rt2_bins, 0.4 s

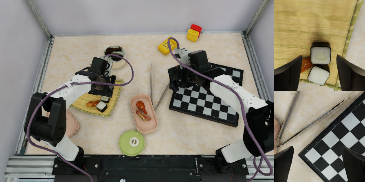R 344 -145 126, 54 39 -75, 47 -88 -11, 86. L 327 206 57, 40 -9 -91, -20 -98 0, 63. Camera -160 15 960, 48 3 -88, 1 -100 -4

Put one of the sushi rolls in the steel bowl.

0 128 128 128 128 128 128 0 128 128 120 128 128 128 70
